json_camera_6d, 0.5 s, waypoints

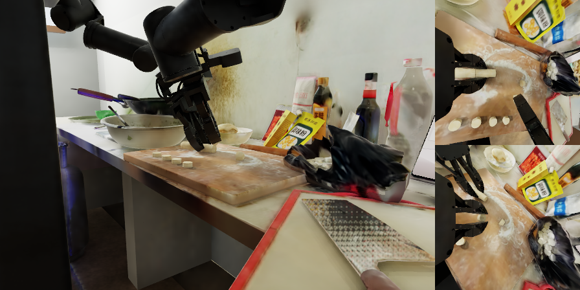R -7 -23 801, 33 82 47, 6 48 -88, 21. L -45 2 934, 41 90 -13, -58 14 -80, 23. Camera 208, 0 -98 -18
{"right": {"position": [-0.007, -0.023, 0.801], "rotation": [0.942, -0.316, -0.111, 0.057, 0.476, -0.877], "gripper": 0.021}, "left": {"position": [-0.045, 0.002, 0.934], "rotation": [0.705, -0.407, -0.581, -0.579, 0.143, -0.803], "gripper": 0.023}}

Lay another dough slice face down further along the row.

{"right": {"position": [-0.043, 0.011, 0.715], "rotation": [0.468, -0.877, 0.107, 0.612, 0.234, -0.756], "gripper": 0.019}, "left": {"position": [-0.045, 0.002, 0.934], "rotation": [0.705, -0.407, -0.581, -0.579, 0.143, -0.803], "gripper": 0.021}}
